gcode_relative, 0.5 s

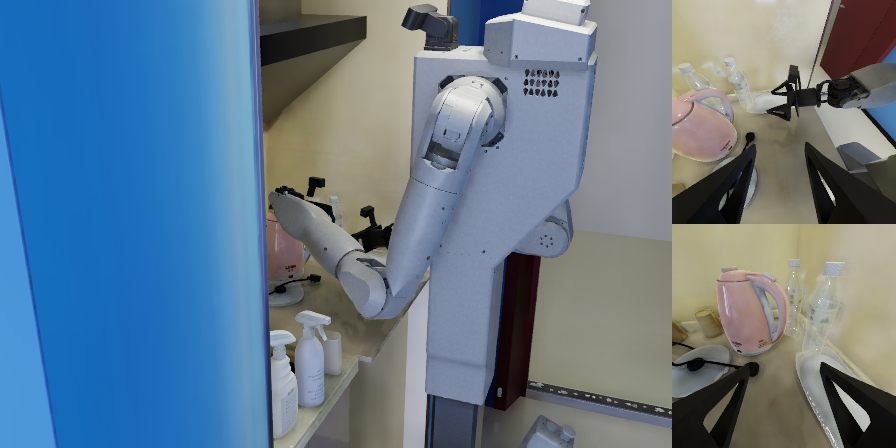R 441 -333 146, 91 -30 -27, -31 -95 0, 84. L 454 -131 281, -20 -84 -50, -97 22 2, 58. Camera -316 1677 984, 35 -87 -34, -93 -38 0

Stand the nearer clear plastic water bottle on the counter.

T1 G91 G1 X11.3 Y-35.6 Z1.7 A-0.5 B-1.6 C-9.1 S84.5
T2 G91 G1 X-0.7 Y-4.7 Z3.1 A0.2 B0.4 C-0.3 S58.5
